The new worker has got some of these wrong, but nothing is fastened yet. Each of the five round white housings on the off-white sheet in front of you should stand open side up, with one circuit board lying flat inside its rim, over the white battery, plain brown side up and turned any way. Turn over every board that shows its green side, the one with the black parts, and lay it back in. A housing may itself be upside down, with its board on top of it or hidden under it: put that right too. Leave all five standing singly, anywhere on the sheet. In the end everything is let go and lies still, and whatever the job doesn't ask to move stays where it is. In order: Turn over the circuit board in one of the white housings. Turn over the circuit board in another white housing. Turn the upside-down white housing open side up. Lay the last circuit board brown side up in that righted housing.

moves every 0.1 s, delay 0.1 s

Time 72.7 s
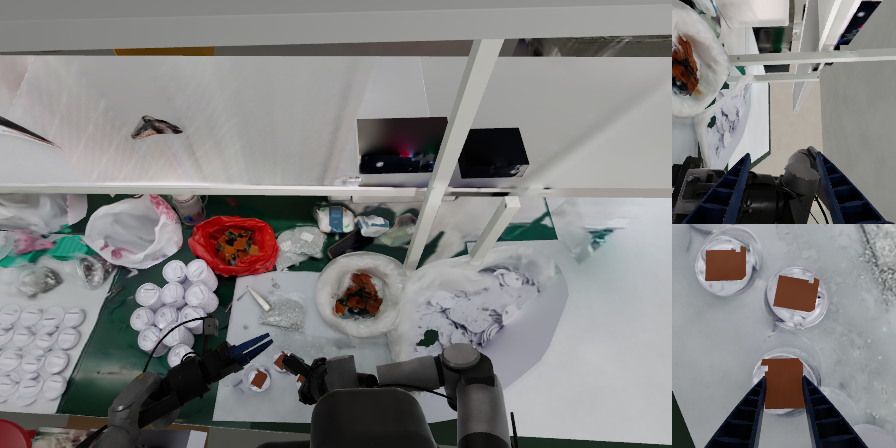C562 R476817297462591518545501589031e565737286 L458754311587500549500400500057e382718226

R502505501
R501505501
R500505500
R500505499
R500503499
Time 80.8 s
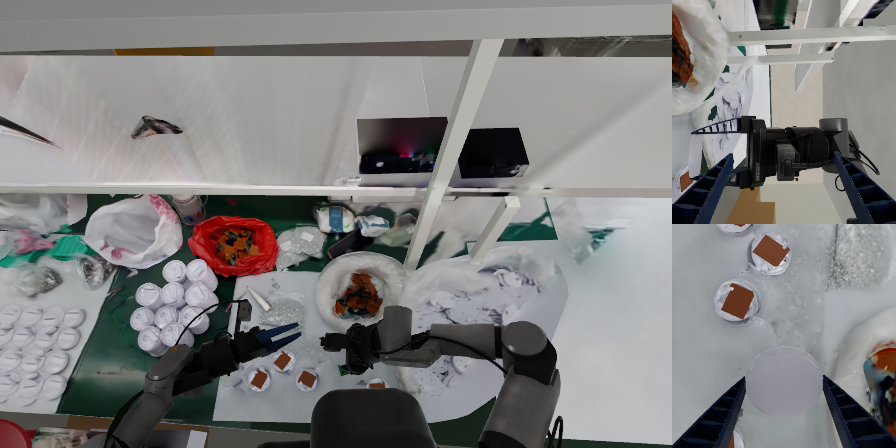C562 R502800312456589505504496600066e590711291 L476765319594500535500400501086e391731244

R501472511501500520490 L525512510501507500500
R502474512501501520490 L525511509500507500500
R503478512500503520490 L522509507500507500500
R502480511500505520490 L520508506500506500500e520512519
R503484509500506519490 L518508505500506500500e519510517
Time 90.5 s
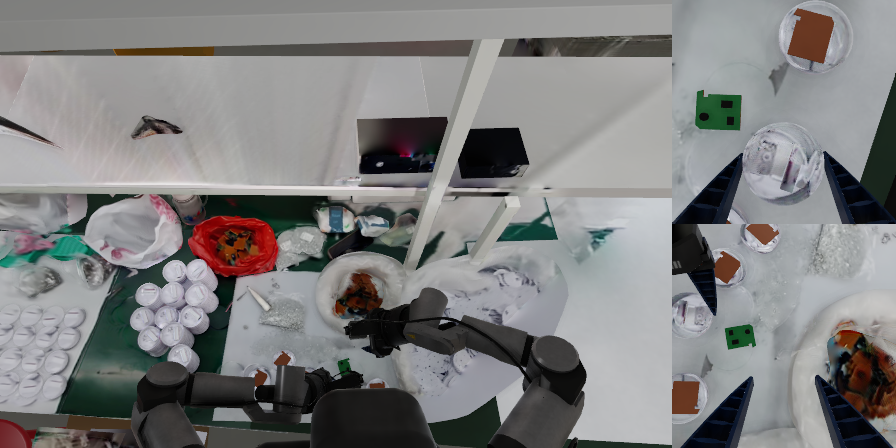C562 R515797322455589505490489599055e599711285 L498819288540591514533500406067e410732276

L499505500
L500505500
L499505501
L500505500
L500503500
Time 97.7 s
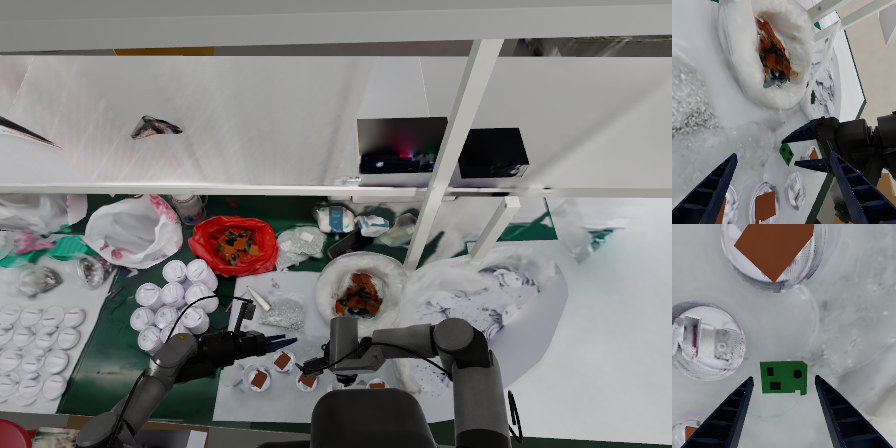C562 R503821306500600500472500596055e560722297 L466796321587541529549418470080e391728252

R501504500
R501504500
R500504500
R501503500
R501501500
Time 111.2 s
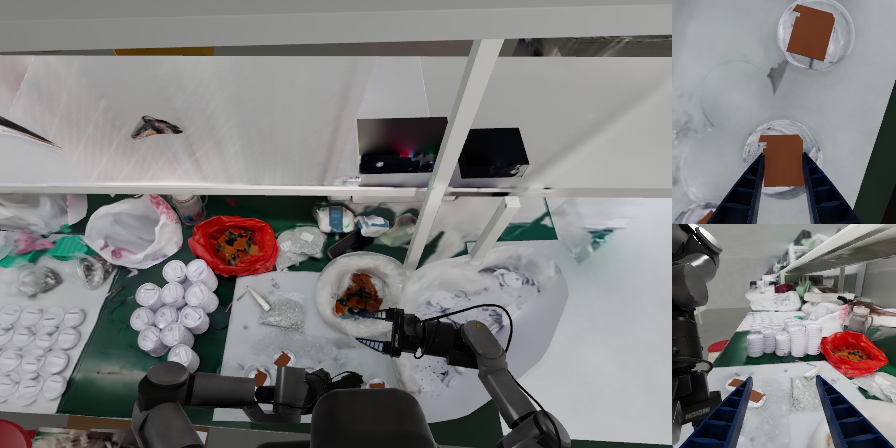C562 R511772322401500514514500599057e598743255 L498820288540591514533500406034e410732276

L500500500500500500508
hold
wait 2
L500493501
L499486501
L496476507
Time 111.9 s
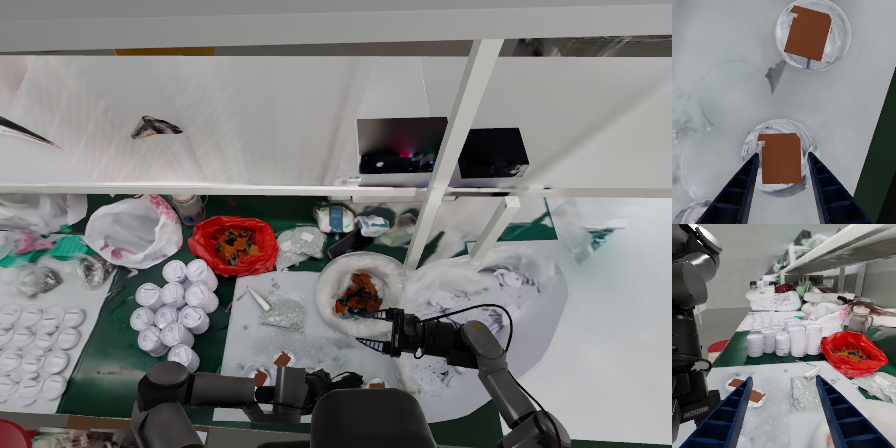C562 R511772322401500514514500599057e598743255 L498819287540591514533500406042e409730276

L493470511
L489469517
L487471519
L485473522
L486473522
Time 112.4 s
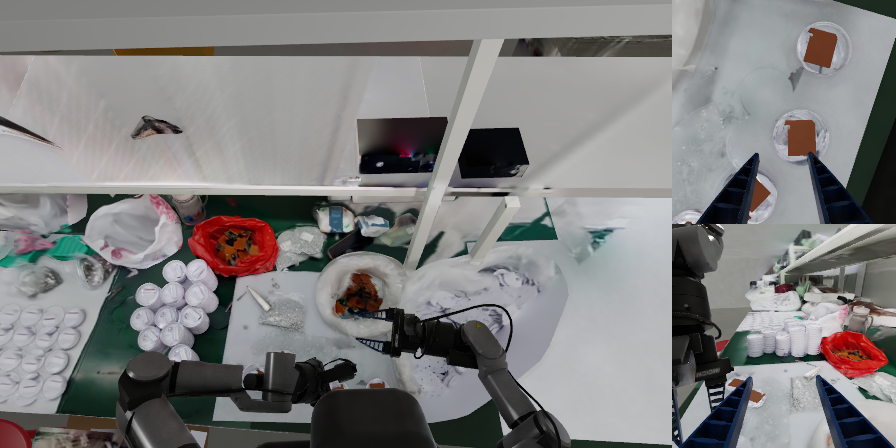C562 R511772322401500514514500599057e598743255 L493805293540591513533499406042e404720279

L485475523e488479498
L485477523e488481496
L487483519
L490488515
L495494508
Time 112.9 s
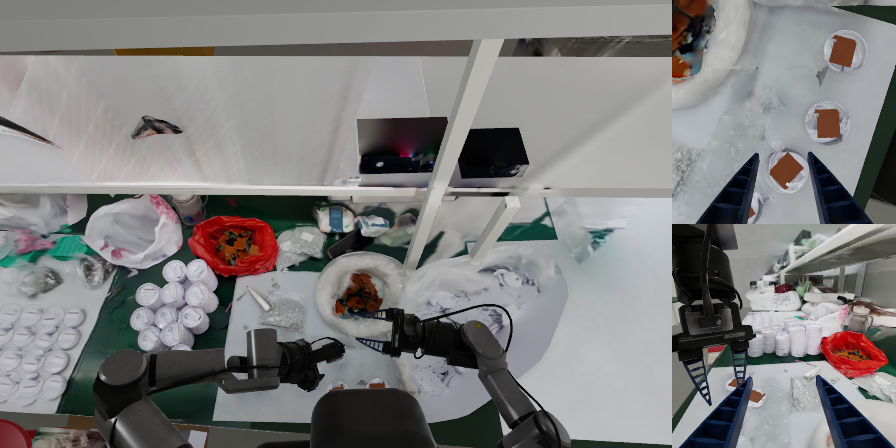C562 R511772322401500514514500599057e598743255 L486795302540591513533499406042e399710278

L498497504
L500499502
L500499502
L500499502
L500499502
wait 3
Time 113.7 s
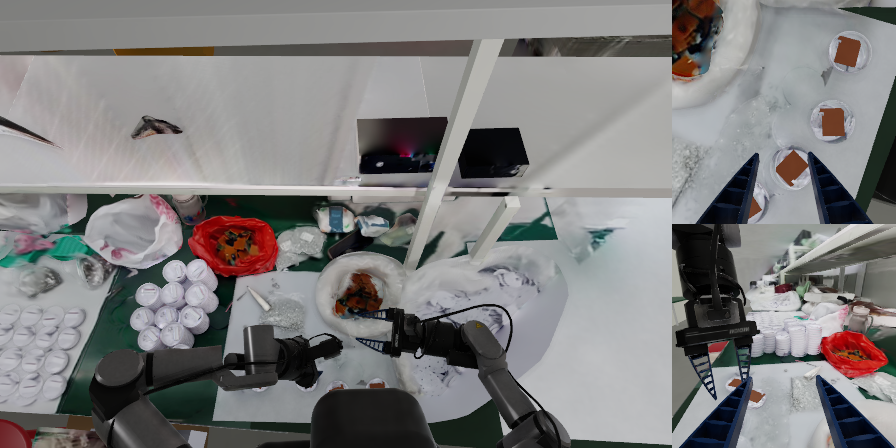C562 R511772322401500514514500599057e598743255 L485794304540591514533500406042e398709278

hold
hold
hold
hold
hold
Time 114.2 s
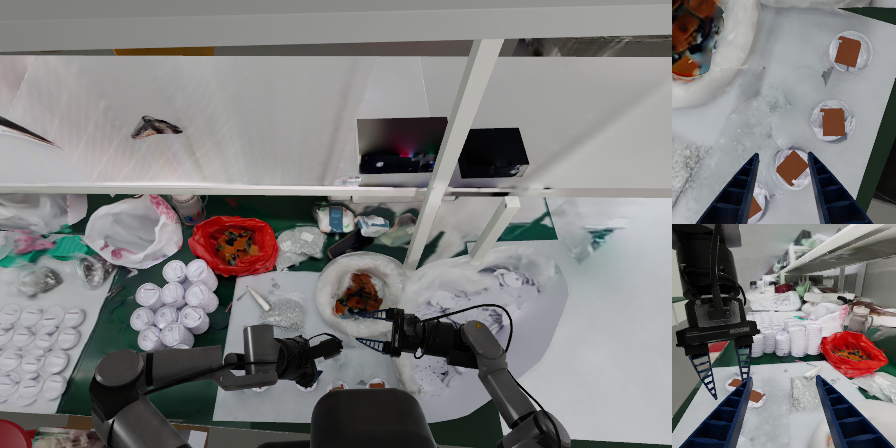C562 R511772322401500514514500599057e598743255 L485794304540591514533500406042e398709278

hold
hold
hold
hold
hold
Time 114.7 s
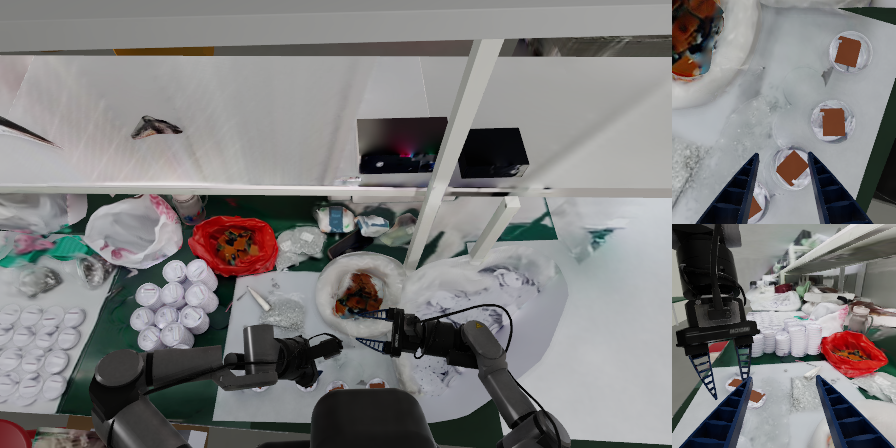C562 R511772322401500514514500599057e598743255 L485794304540591514533500406042e398709278

done
